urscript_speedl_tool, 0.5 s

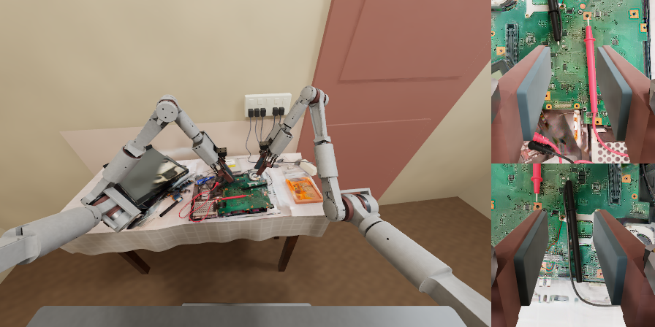R 51 445 502, -43 90 -7, -17 0 99, 28. L -65 445 465, 45 89 5, 11 1 -99, 28. Base. Head 0 39. Camera 579, 0 64 77, 100 0 0

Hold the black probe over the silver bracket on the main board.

speedl(in_tool([-0.004, 0.001, 0.055, 0.06, -0.06, -0.11]), a=5) # right
rq_move(165) # right
speedl(in_tool([-0.012, 0.022, 0.052, 0.03, -0.07, -0.07]), a=5) # left
rq_move(163) # left
set_base([0.000, 0.000, 0.000])
set_head([0.00, 0.00])
